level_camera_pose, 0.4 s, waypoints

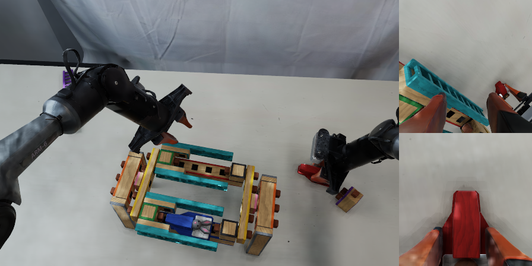R 307 738 372, -35 93 13, 34 0 94, 34. L -45 559 378, 50 85 18, 66 -51 55, 35. Camera 758, 0 83 55, 100 0 0
R577684343465593513534500594034 L489640345550585518566449555035

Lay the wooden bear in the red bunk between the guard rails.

R576684343465593513533500594000 L489640345550585518567449555035
